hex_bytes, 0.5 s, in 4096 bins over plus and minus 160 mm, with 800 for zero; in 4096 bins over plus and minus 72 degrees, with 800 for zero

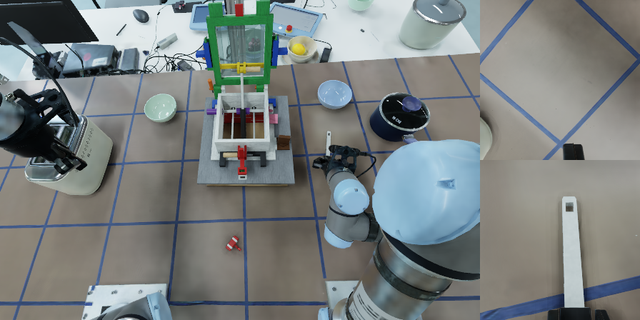R 286 775 346, 14 73 67, 98 0 -20, 26. L -405 462 208, 0 100 0, 70 0 -71, 1. Camera 795, -5 91 41, 100 6 0

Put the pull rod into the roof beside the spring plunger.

9027FD6E9800800800FFF800800800800800800FFF
